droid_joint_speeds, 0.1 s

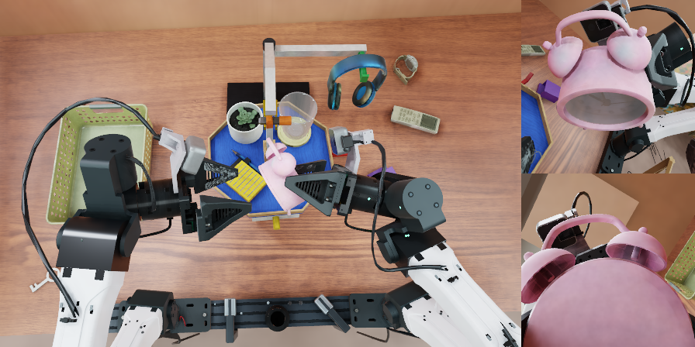R joints 23 57 28 44 -55 74, 212 -13 332, 21 97 13, 48 2 -88, 83. L joints -6 54 57 -40 72 -2, 190 70 345, 15 -97 -19, -76 -24 60, 93. Camera 33 31 895, 32 0 -95, -2 -100 -1

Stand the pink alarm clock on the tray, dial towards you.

[0.01, -0.01, -0.01, -0.02, 0.01, -0.01, 0.55, 0.00, 0.00, 0.00, 0.00, 0.00, 0.00, 0.00]
